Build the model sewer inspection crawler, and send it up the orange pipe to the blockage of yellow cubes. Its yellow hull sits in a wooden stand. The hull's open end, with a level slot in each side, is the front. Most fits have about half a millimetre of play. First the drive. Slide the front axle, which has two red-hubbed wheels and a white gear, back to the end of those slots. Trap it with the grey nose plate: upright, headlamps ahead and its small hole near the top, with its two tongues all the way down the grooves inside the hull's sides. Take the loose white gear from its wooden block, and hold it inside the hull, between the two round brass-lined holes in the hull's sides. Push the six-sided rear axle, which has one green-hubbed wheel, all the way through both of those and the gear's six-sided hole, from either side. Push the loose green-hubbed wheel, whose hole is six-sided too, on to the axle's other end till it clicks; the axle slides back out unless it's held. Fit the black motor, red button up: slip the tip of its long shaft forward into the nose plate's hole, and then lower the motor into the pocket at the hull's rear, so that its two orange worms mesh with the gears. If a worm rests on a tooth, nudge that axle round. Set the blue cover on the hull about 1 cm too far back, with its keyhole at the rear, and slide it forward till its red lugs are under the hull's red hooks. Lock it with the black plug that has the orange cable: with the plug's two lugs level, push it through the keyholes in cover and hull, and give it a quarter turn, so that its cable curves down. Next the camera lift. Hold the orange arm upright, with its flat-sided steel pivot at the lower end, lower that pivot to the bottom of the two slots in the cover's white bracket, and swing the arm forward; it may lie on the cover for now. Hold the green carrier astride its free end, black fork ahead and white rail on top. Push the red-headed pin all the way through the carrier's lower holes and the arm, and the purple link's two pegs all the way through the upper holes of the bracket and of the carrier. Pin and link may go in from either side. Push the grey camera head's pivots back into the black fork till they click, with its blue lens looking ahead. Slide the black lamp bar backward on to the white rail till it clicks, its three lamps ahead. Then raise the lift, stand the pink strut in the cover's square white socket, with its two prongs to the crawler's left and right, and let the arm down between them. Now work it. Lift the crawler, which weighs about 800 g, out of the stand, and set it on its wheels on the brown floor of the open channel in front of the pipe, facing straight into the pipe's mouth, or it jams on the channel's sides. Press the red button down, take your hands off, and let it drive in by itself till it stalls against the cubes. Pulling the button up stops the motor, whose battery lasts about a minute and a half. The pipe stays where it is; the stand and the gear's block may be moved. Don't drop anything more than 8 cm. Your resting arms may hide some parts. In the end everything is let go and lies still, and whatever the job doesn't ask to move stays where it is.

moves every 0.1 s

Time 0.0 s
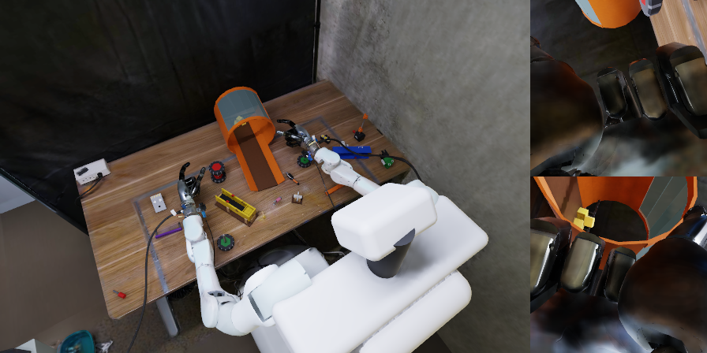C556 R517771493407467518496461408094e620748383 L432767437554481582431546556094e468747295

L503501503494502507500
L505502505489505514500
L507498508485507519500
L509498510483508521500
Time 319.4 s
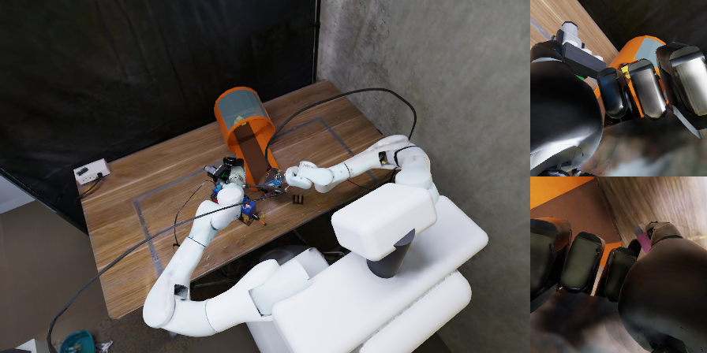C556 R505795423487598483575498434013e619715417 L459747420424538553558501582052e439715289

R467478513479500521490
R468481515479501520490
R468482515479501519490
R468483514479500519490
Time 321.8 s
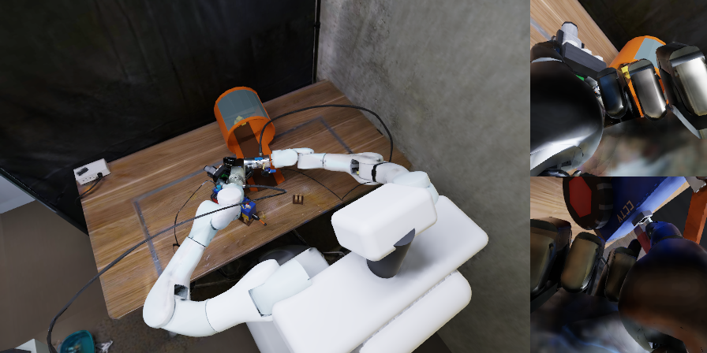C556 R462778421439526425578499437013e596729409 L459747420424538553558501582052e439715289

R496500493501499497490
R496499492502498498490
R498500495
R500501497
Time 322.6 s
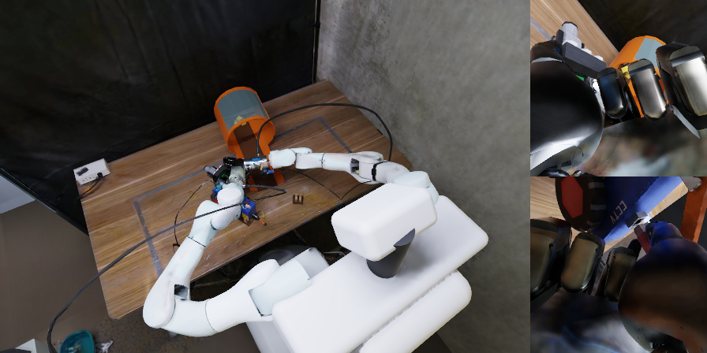C556 R461778419441528424579499438013e596728410 L459747420424538553558501582052e439715289

hold
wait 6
R500502500
R500503500
R500504500
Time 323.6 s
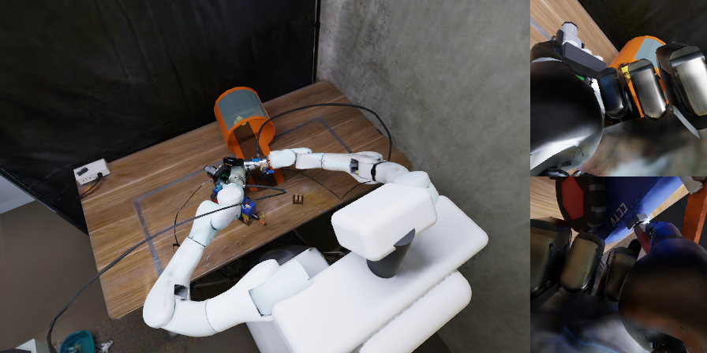C556 R461778419441529424579499438013e596728409 L459747420424538553558501582052e439715289

R500504500
R500506499501499498490
R500507499503500497490
R500507500503500497490
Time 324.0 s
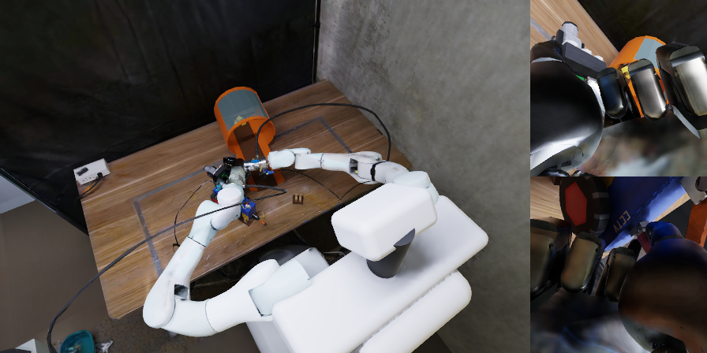C556 R461780419443532425579498439013e595728409 L459747420424538553558501582052e439715289

R500503500
R500502501
hold
hold
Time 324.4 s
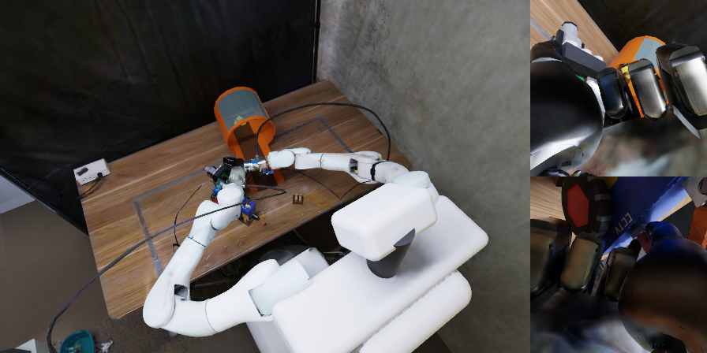C556 R461781419443533425579498439013e595728410 L459747420424538553558501582052e439715289

hold
R500500500501500500518
R500500500501500500518
R500500501500501500512
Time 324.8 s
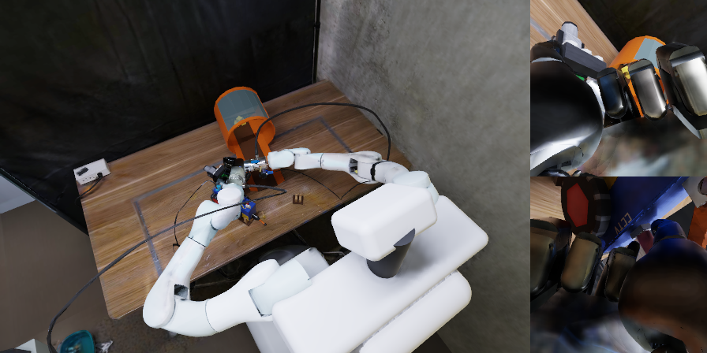C556 R460781419443533425579499439024e595728410 L459747420424538553558501582052e439715289

hold
hold
hold
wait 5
R508488511
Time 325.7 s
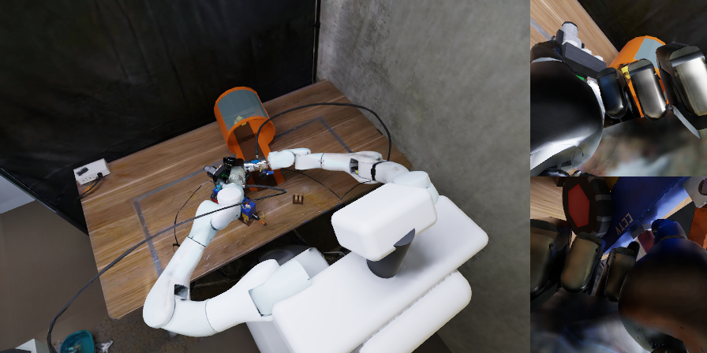C556 R461780419443533425579498439025e596727410 L459747420424538553558501582052e439715289

R516477521
R518473527
R515475525
R509486513
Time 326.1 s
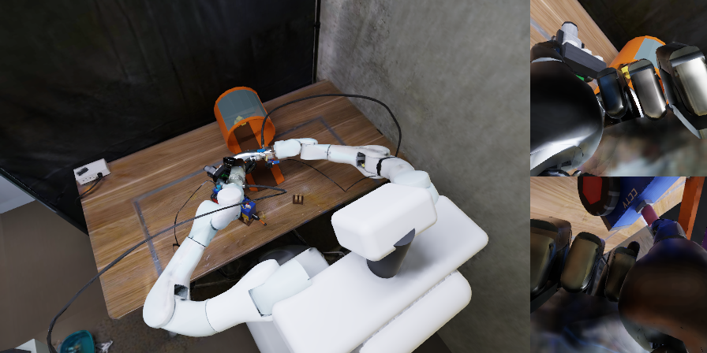C556 R467772427442533425579498438025e602724413 L459747420424538553558501582052e439715289

R503494506
hold
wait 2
L498502501
L496505503
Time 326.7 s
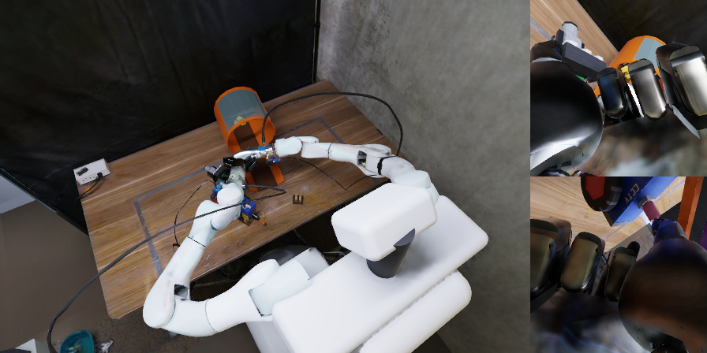C556 R468771428442533425579499438025e602723414 L458747420424538553558501581052e439715289

L496505503
L496505503
L497505503
L497505503
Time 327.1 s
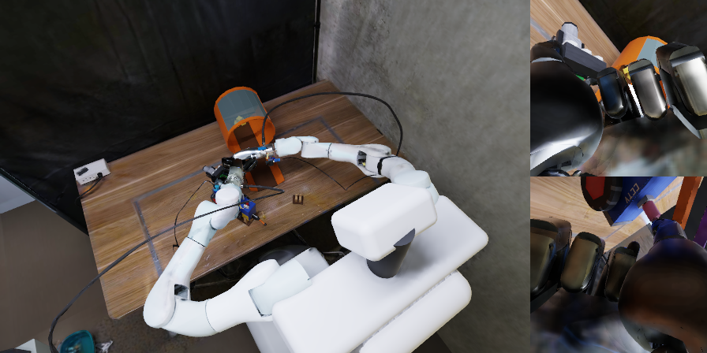C556 R467771428442533425579499438025e602723414 L457749421424538553558502582052e439715289

L497505503
L497506503
L497505502
L498505502
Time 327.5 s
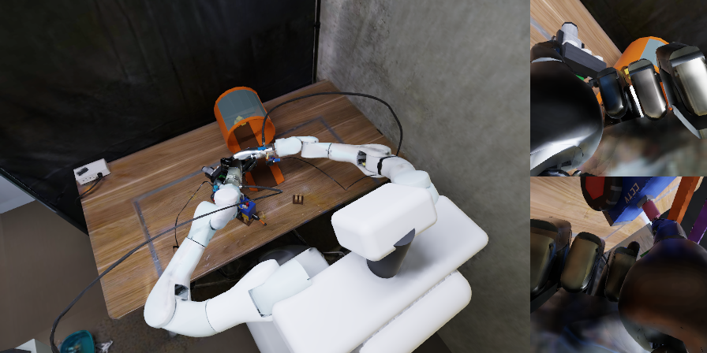C556 R467771428442533425579499439025e602723414 L456751422424538553558502582052e439716289

L498506503
L498506503
L498506503
L498506503
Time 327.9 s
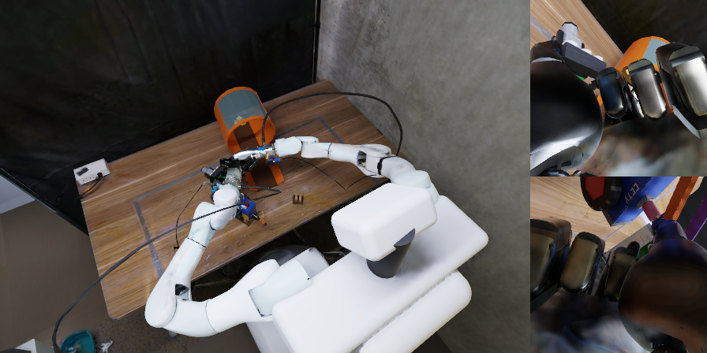C556 R467771428442533425579499439025e602723414 L455753423424538553558502582052e440716289

L498505502
L499503501
L500502500
L500500500
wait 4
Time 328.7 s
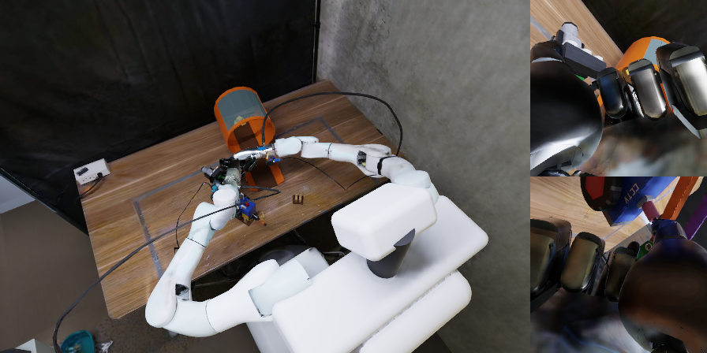C556 R467771428442533425579499439025e602723414 L454754423424538553558501582052e440717289

L500500500500500500516
L500500500500500500516
L500500500500500500515
hold
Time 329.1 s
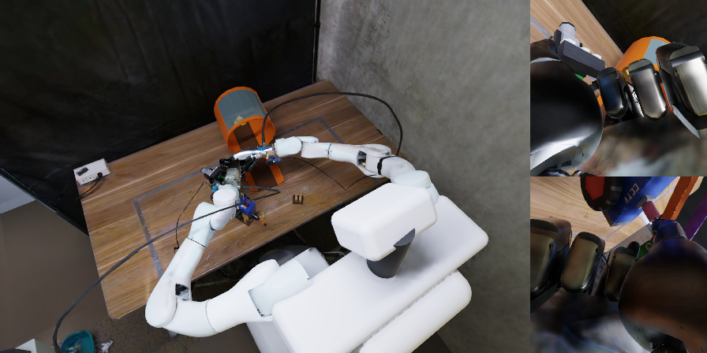C556 R467771428442533425579499439025e602723414 L454754423424538553558501582061e440717289

hold
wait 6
L500480499
L500461499500501500500
L497458488505512502500
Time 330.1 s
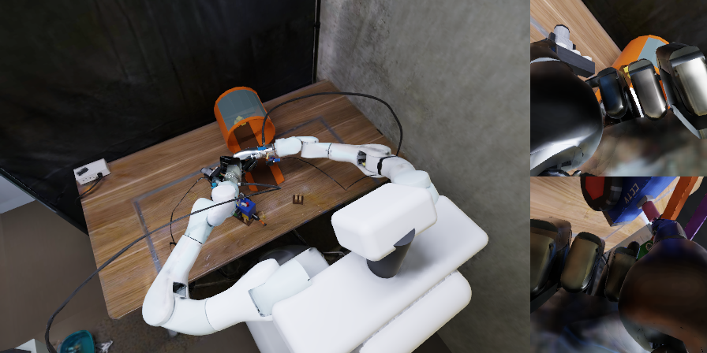C556 R467771428442533425579499439025e602723414 L456746422427539556561500579062e438711288

L495471474507522502500
L495501467503521502500
L497518473502516502500e508466462
L499528475501514500460e513497471
